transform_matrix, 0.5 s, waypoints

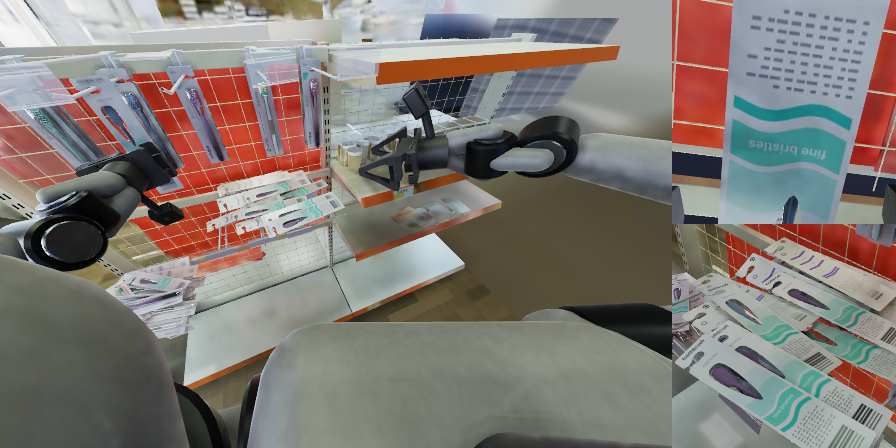R 435 -11 1021, 36 88 -31, 93 -38 0, 89. L 443 455 1020, 90 41 -11, -43 89 -18, 70. Base. Camera 64 61 1222, 69 0 -72, -1 -100 0
right matrix: 0.121 0.926 0.358 0.435 0.288 -0.378 0.880 -0.011 0.950 -0.003 -0.313 1.021; gripper: 0.089
left matrix: -0.024 -0.428 0.904 0.443 -0.206 0.886 0.414 0.455 -0.978 -0.177 -0.109 1.020; gripper: 0.070
base: 0.000 0.000 0.000

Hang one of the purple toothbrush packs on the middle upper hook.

right matrix: 0.119 0.926 0.358 0.435 0.288 -0.378 0.880 -0.011 0.950 -0.002 -0.312 1.021
left matrix: -0.063 -0.662 0.747 0.437 -0.642 0.600 0.478 0.390 -0.764 -0.449 -0.463 0.977; gripper: 0.071
